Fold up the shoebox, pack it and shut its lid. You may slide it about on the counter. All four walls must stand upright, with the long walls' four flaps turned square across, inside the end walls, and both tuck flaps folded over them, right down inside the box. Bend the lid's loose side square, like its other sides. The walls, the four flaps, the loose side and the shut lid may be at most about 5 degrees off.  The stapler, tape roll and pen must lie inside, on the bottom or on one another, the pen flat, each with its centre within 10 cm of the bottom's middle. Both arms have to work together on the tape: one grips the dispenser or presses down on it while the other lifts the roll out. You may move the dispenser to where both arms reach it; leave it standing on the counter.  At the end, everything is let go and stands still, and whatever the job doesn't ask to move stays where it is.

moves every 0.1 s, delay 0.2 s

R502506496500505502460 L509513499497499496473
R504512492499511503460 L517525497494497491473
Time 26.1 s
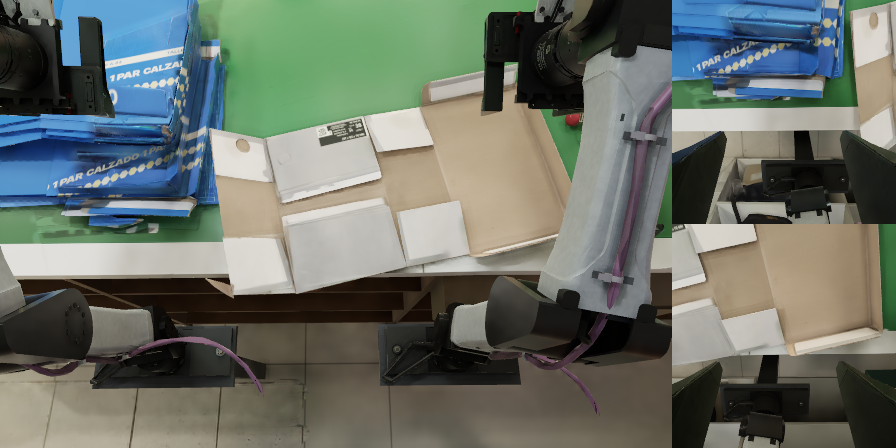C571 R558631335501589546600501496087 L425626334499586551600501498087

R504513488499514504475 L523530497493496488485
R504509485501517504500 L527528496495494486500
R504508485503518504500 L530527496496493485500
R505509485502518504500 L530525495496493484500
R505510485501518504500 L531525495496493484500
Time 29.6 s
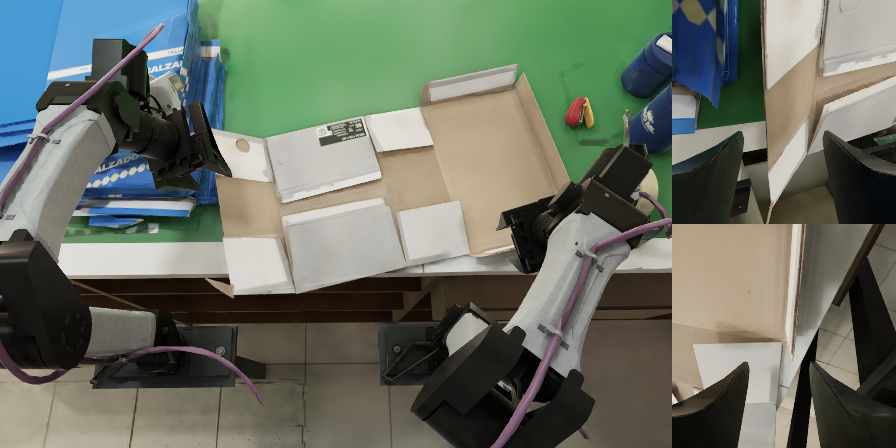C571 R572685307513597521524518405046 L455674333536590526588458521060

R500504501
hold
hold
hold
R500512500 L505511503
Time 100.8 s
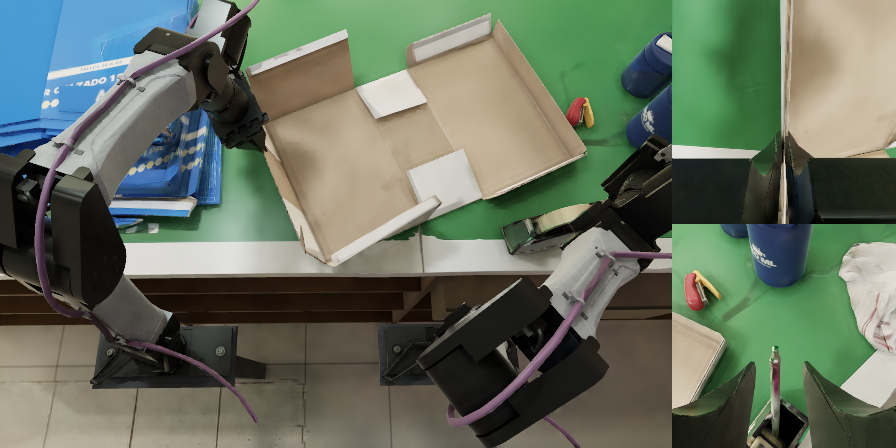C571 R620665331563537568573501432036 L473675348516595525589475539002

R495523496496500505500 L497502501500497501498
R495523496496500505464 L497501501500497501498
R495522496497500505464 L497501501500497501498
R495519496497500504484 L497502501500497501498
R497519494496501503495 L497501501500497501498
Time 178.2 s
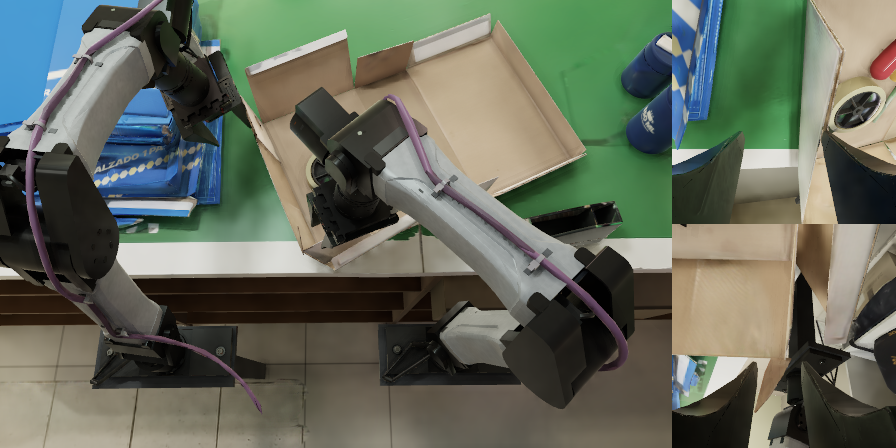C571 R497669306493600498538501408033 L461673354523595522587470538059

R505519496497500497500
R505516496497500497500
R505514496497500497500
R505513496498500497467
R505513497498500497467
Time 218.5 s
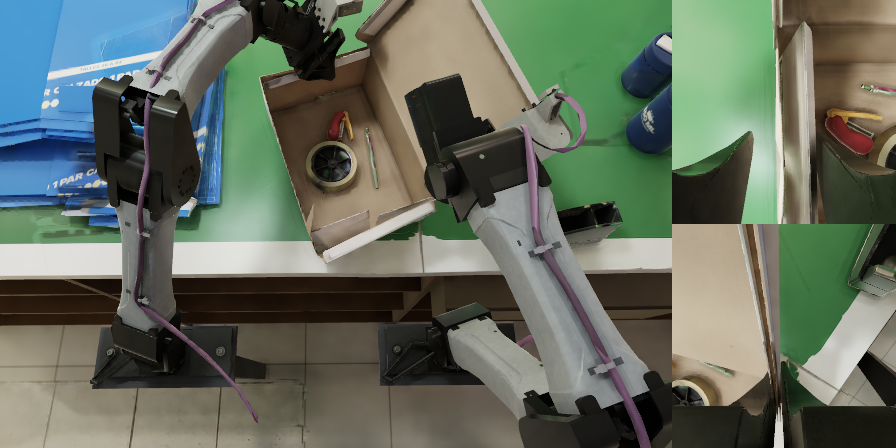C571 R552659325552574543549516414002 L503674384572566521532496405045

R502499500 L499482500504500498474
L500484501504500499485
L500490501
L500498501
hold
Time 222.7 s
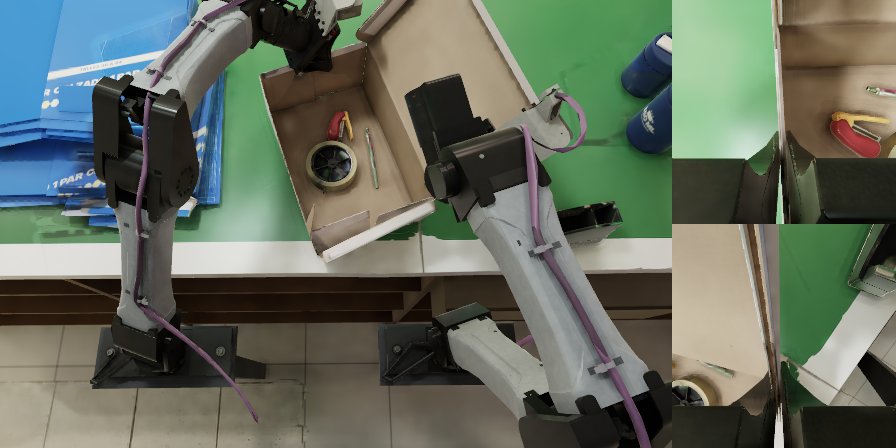C571 R552659325552574543549516414002 L503676385573564522531498405004

hold
hold
hold
R502499500500499499540 L500500499500500500525
R502499500500499499540 L500500499500500500525
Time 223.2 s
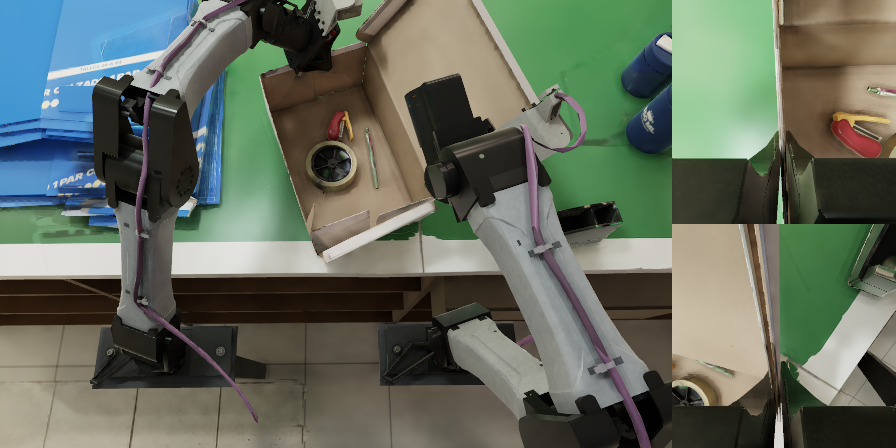C571 R552659325552574543549516414002 L503676385573564523531499405003

R501498500500499499531 L500500500500500500515
R502498500501500499505 L500496502
R494485492 L500476502
R486473485 L500457501
R487466486507502503500 L502441507504500498500
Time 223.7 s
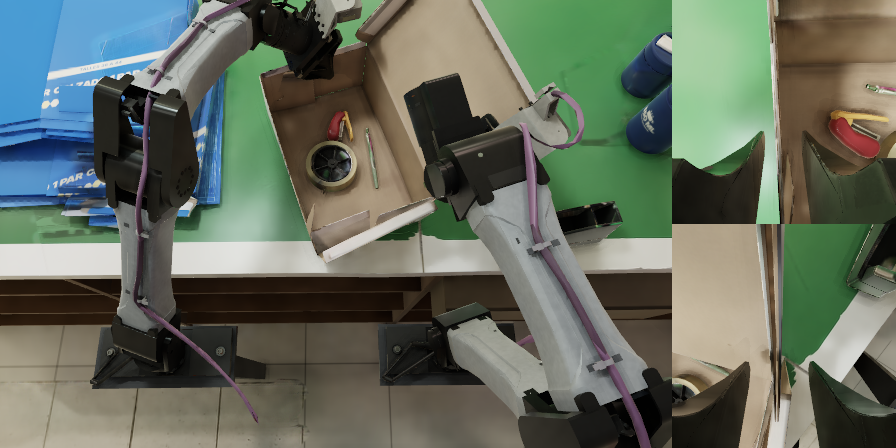C571 R552660324552575542551512415044 L503677383573566521531496405027

R492465493513503506500 L504435511507500497500
R499472492513504507500 L503447509506500498500
R510476486515501511460 L499467494504500498500
R519480481517499515460 L496481481503500499500
R518486481513497512475 L495484477
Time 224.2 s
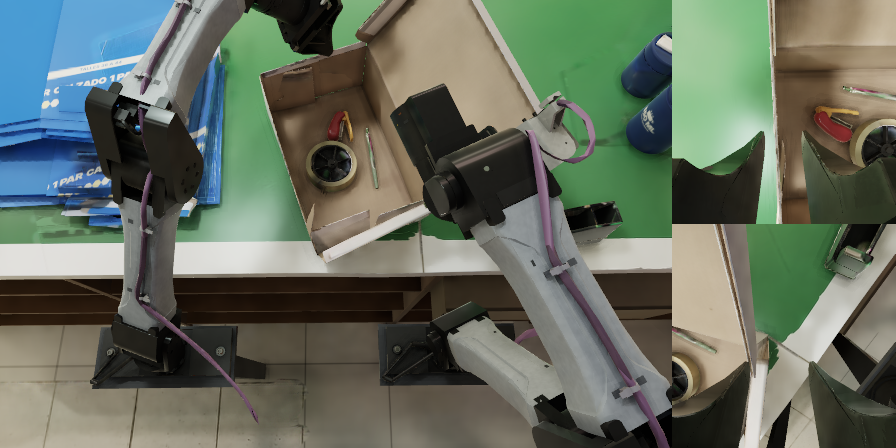C571 R550652316550575542551514415035 L503659383572566521531496405027

R517497482508491511500 L493469471506499498500
R517504489507488513500 L492459467508499497500
R514510494508483516500 L491459459507499497500
R502509503512476517500 L493462458506499497500
R494508515516470518500 L494470464505499498500
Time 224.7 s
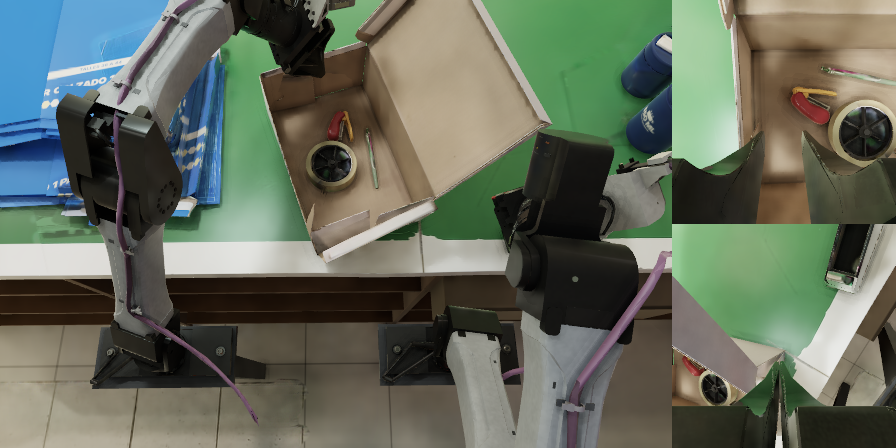C571 R565647309543573553534541415000 L499661372572567519531494405027

R494504522520471518500 L495475470504499498500
R497501525522473518500 L497479482504498498500
R501498524524477517500 L498481490504498499500
R505496522525481516500 L500481495504498499500
R508495521525484516500 L500482496504498499500
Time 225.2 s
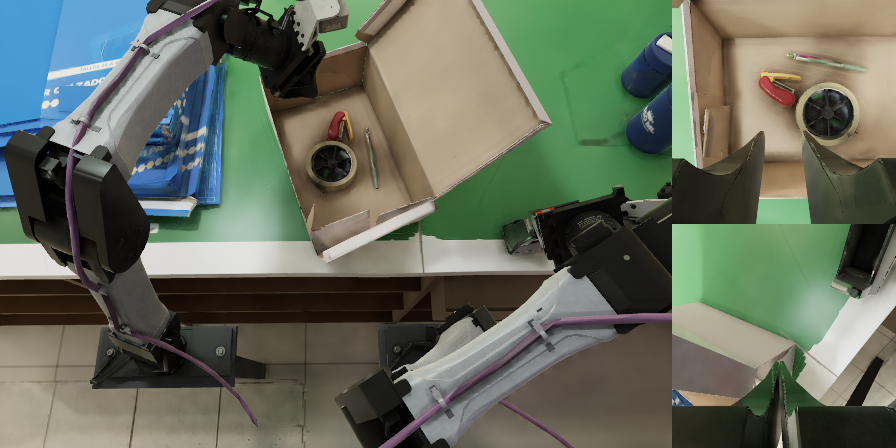C571 R572653311515573566532560427000 L497656360572566519530495405027

R508496521524486516500 L500481496504498498500
R508494521524488515500 L500481496504499498500
R504494519522491513500 L506481483503498500500
R502493518520493512500 L513483471503498502500
R500492516518494511500 L518489462501498503500
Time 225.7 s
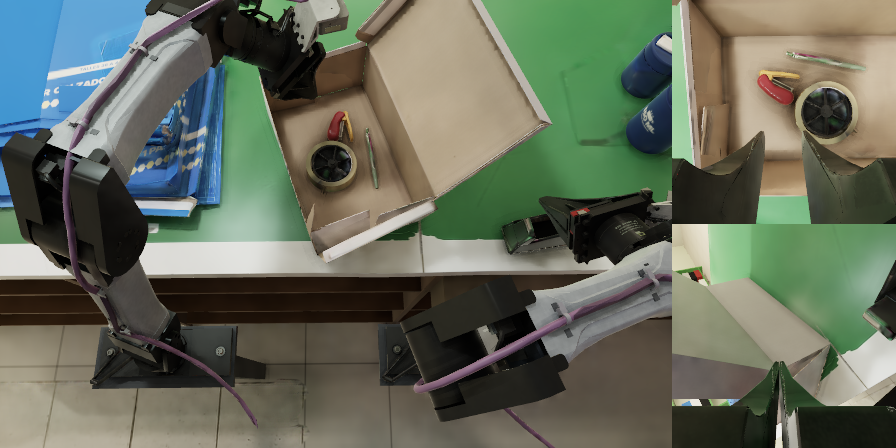C571 R577657317487558581521581445000 L497655359572566520531496405027

R499491512515496508500 L511496474500497503500
R498492511513496507500 L508500476498495504500
R498492511512497507500 L510502473498494505500
R499495512512497509500 L514501466498495506500
R498494509510497507500 L510497476500496504500
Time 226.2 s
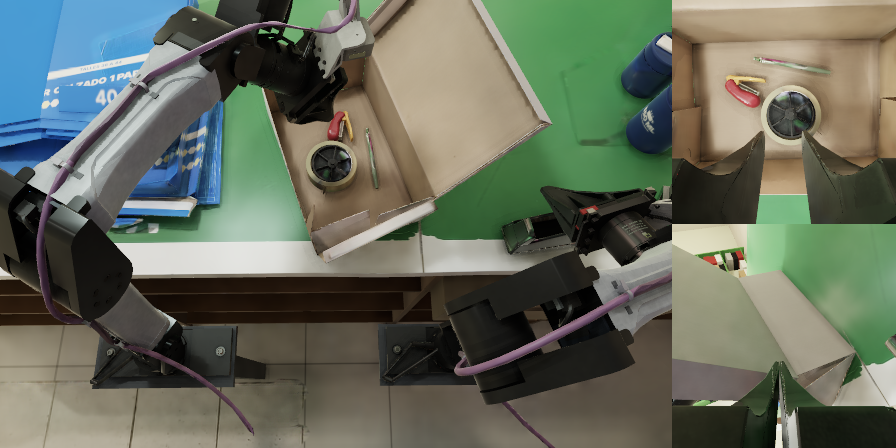C571 R579657321477544587513590458000 L504652346569569520530497405027

R496492507508498506500 L508497477500495504500
R496491505507498503500 L509500473499494505500
R496491504506498502500 L512501465498494506500
R496492504505498502500 L508500475499495504500
R496493504505498502500 L507501476499494505500
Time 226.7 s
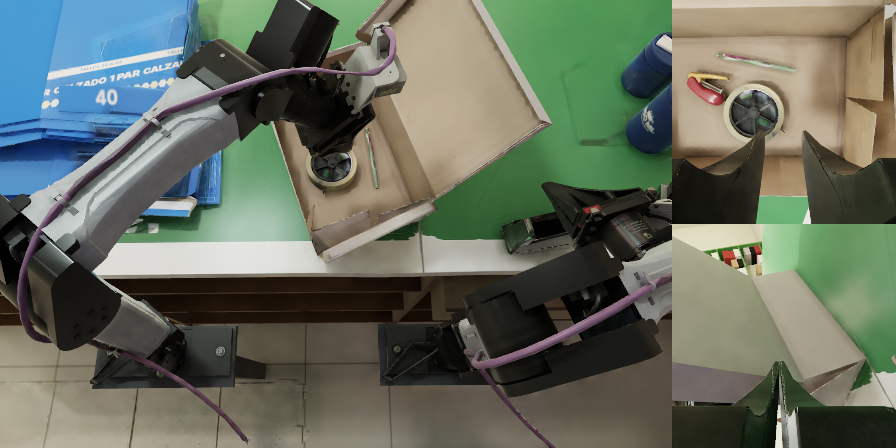C571 R579657323474538589508593463000 L511652333565573520531498405027

R497494503504499501500 L509503473498493506500
R498496502 L514505466498494507500
R499498501 L508503477498494505500
L509505481499494503490
L514507479500494501490
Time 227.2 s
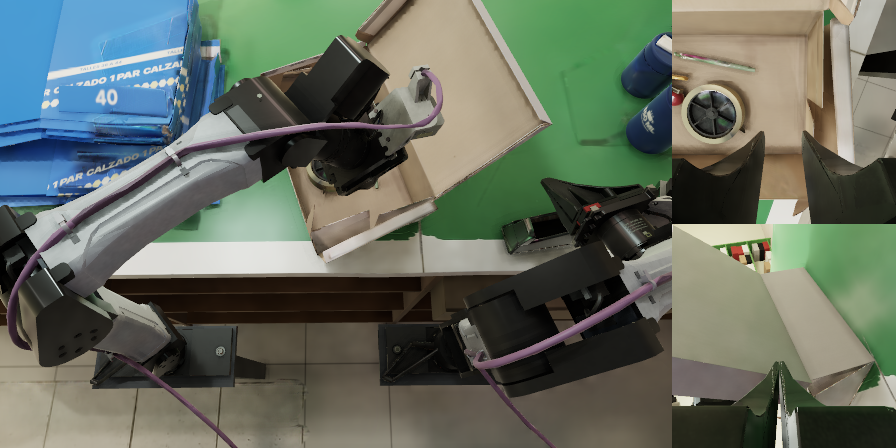C571 R578656324472534590508594467000 L518653319560578519532498405027

L520509473501495501494
L515505480500496500500
L514507484500495500500
L518512482501495500500
L521516478501496501500
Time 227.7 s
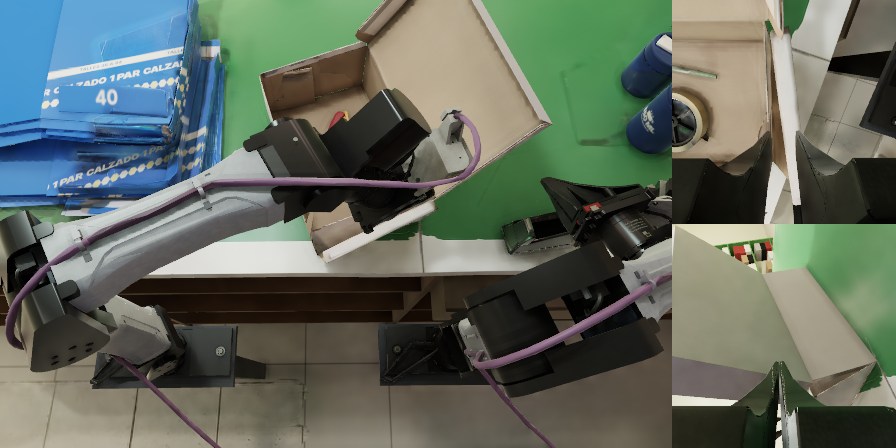C571 R578656324472533590507594467000 L525656308559578518533497406018

L520526478500496502500
L518536483499495503500
L509534492499495505500
L503536499499495506500
L501535506500496503500
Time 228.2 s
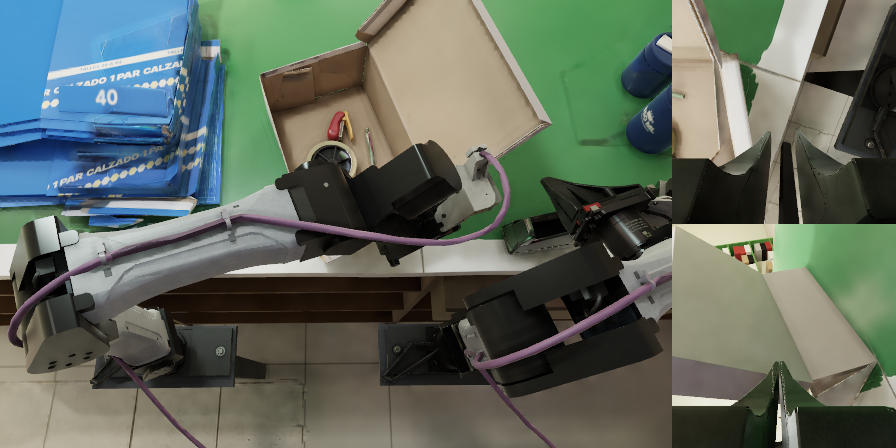C571 R578656324472533590507594467000 L534661298562576519533497406018

L497532513500497503500
L492529519500497505500
L492518524500498504500
L492511528501499503500
L493509524
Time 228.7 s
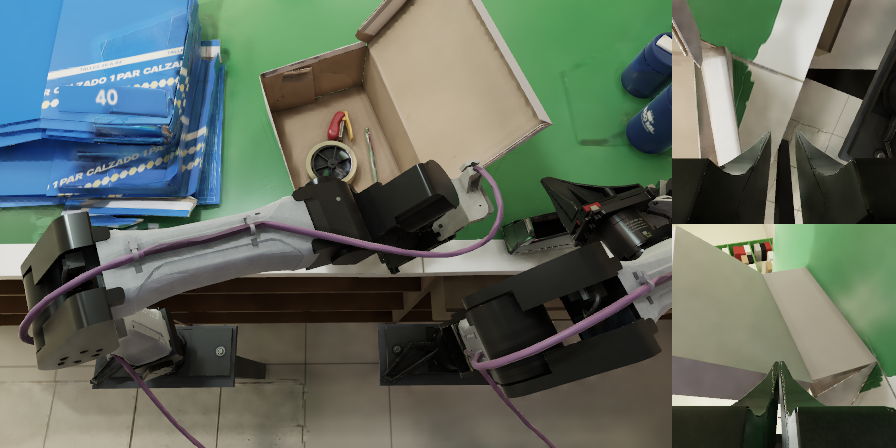C571 R578655324472533590507594467000 L534669300560577521536498407018

L495508520500502503500
L498508513500502503500
L500507509
L501499506
L501492506
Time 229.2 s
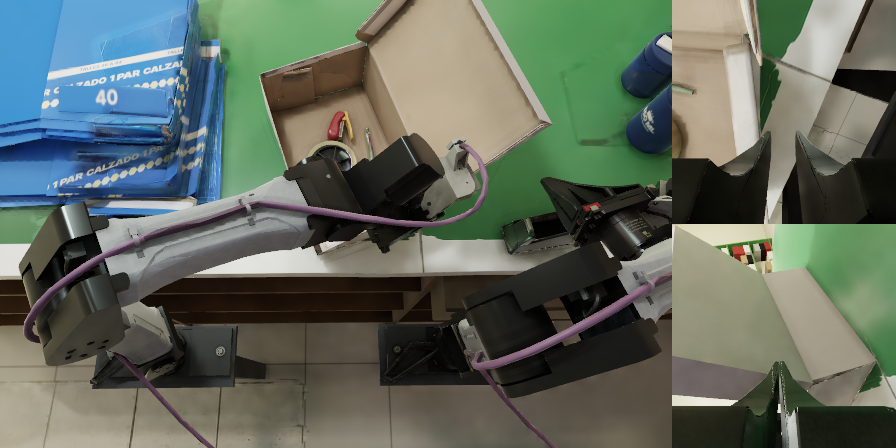C571 R578656324472533590507594467000 L531670307559578522537498407018

L503487507
L506483509
L505485509
L505487509
L505487508
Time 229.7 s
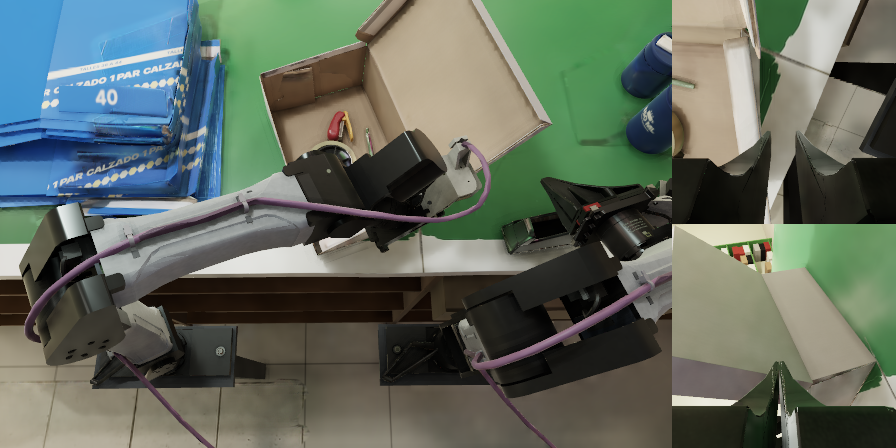C571 R578656324472534590507594467000 L530668306557580521537498407018

L505487508
L504487508
L504490508
L504493508
L504494508
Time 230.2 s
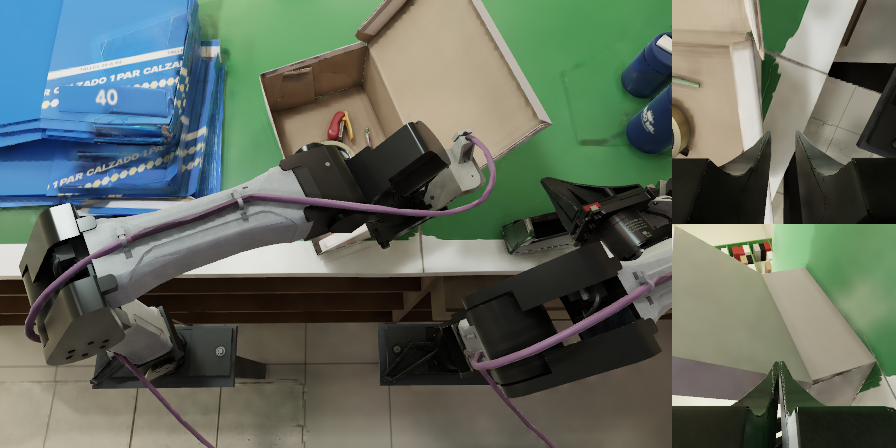C571 R578656324472534590507594467000 L530665307557580521537498407018

L504494508
L504494508
L503497506
L502502503
L501504501
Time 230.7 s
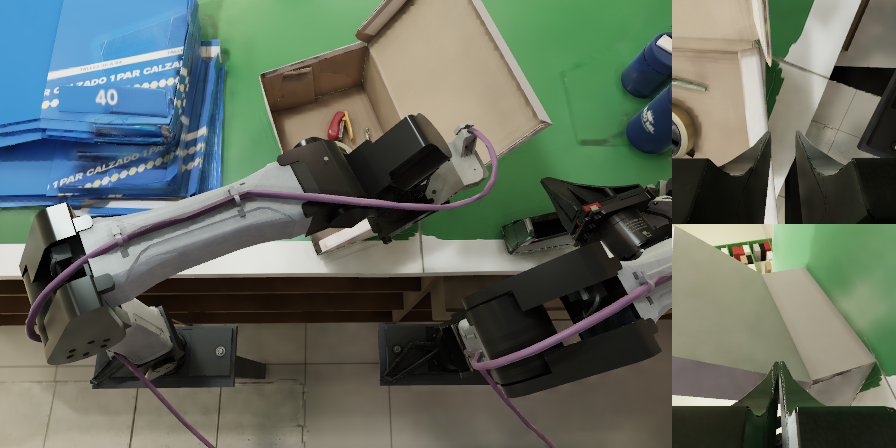C571 R578656324472534590507594467000 L531662308558578522537499407018

L501502501
hold
hold
hold
hold
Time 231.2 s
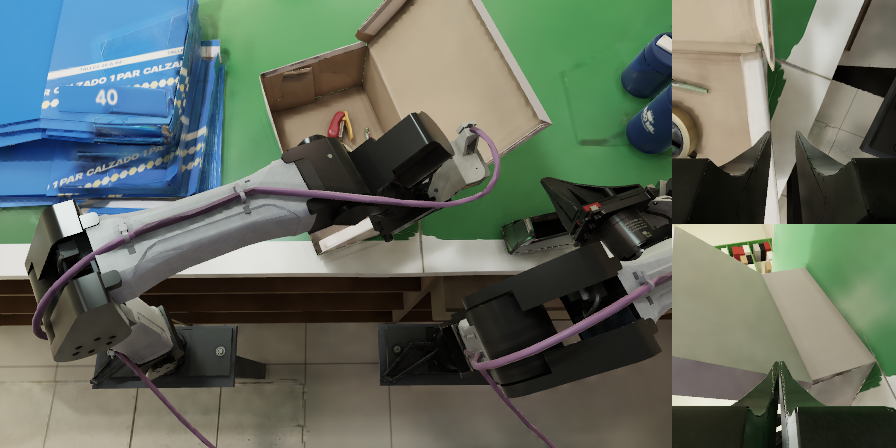C571 R578656324472534590507594467000 L531663309557579521536499407018

hold
R495499512 L498500504500500500537
R489498523 L496499508500500500537
R482494530498501506500 L495499512500500500520
R480494531495503513500 L495499512
R482496532493505516500 L497499507
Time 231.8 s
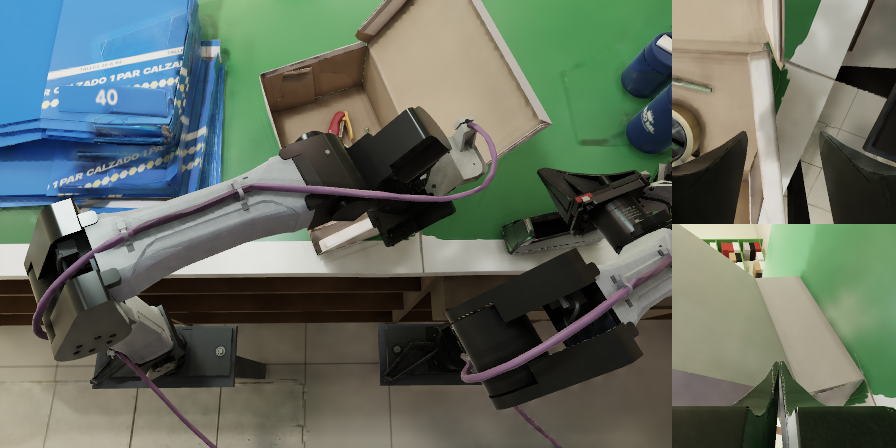C571 R577656329473532591520594473000 L530663310557579522537499407054

R483499532492506516500 L499500502
R488500527492507515500
R492501522493507513500
R499502513494507510500 L501510499
R502504506494506507500 L501517500
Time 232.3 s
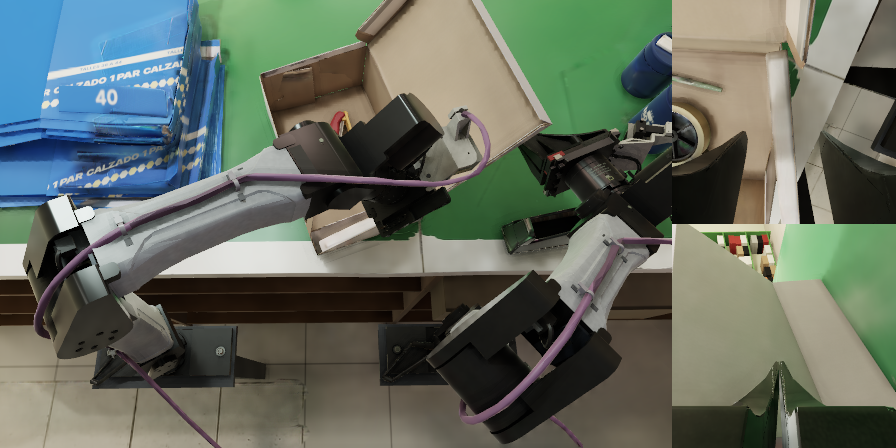C571 R568653342470531590515595473000 L529662313558579522537499407054

R504504502495505505500 L500519499
R503504502497503503500 L495526496
R502503501498502502500 L494527496498500503500
R502503501498502502500 L494526496
R502503501 L494524496
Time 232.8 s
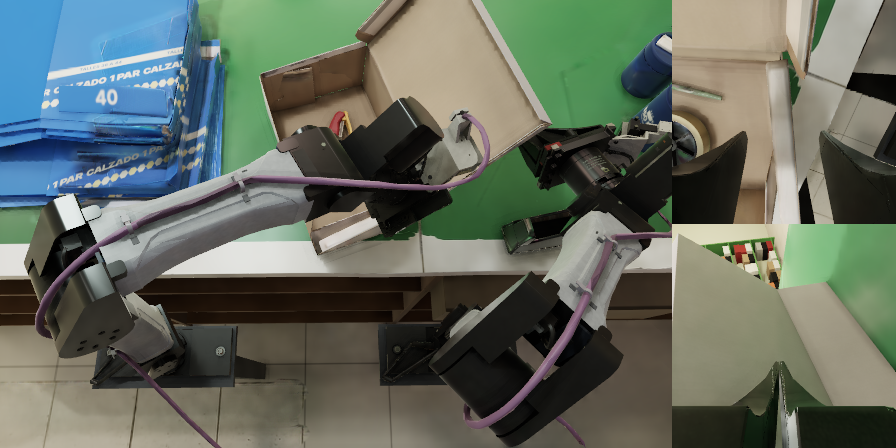C571 R568653345472532590509595469000 L531664314559577522536499407054

R501503500 L494521497
R501502500 L495517497
L495515497
L495513497
L494513497
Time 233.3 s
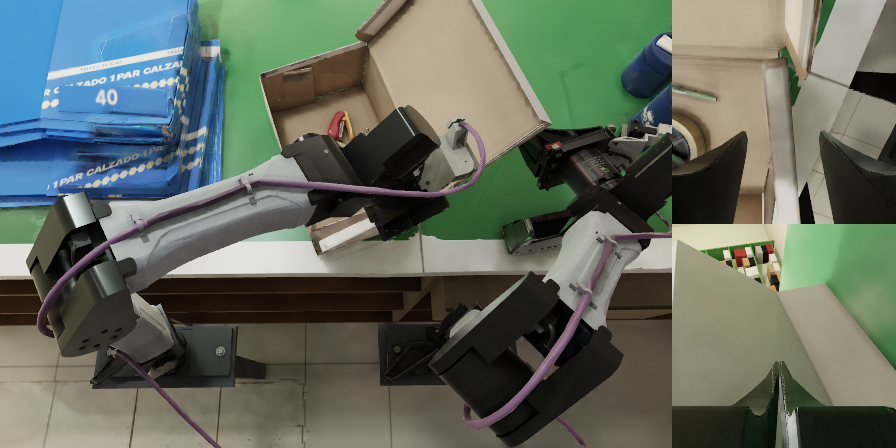C571 R568654345473533590507594468000 L531668313559578522536499407054

L494513498499500502465
L493513500499500502465
L494509502499500502481
L496504504
L497503505
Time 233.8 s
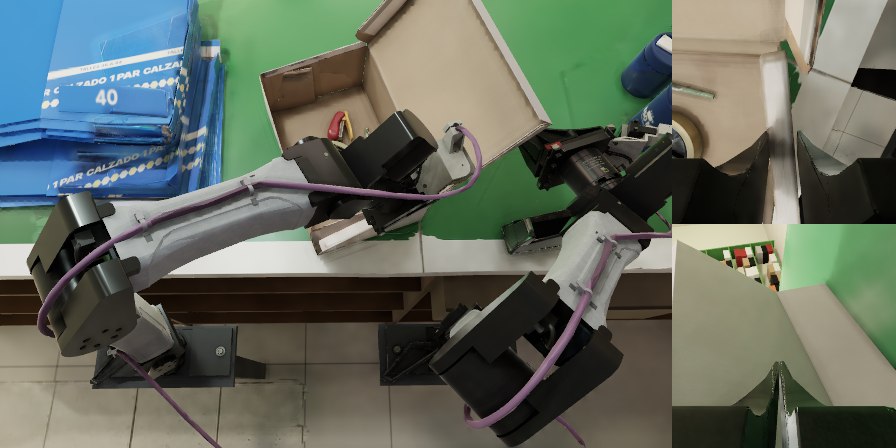C571 R568654345473533590507594468000 L530671313558579521536499407020

L497503505
L498502503
L499501502
L499501500
hold
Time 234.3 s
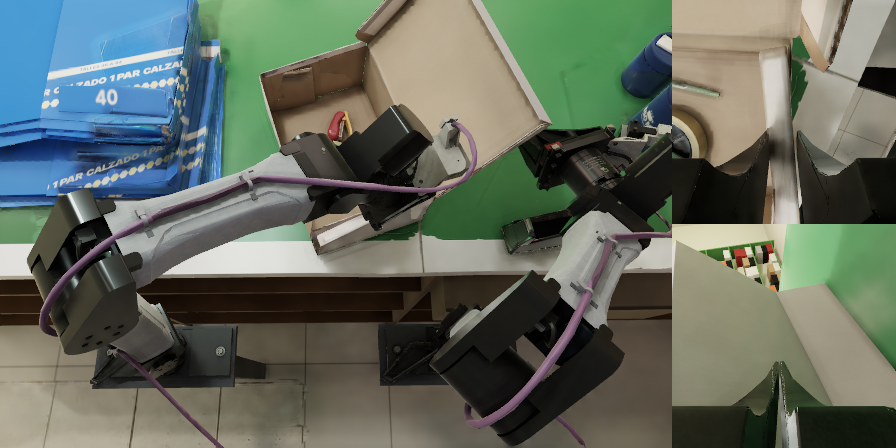C571 R568654345473533590507594467000 L529671315558579521536498407019

L499502500500500500495
L499504500500499500495
L499505500500499500494
L499507500500499500495
L499508500500499500495
L498510499500499501507
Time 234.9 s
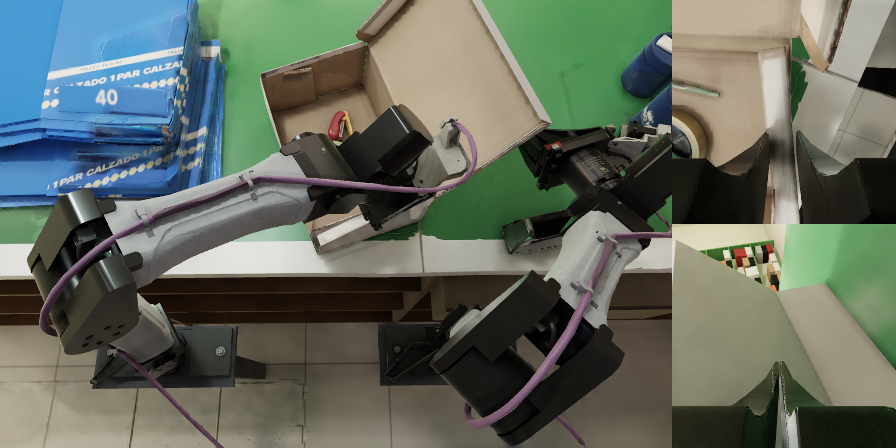C571 R568654345473533590507594467000 L529671315558579521536498407019

L497511499
L496513499
L496514498
L495515498
L495516497500500503500
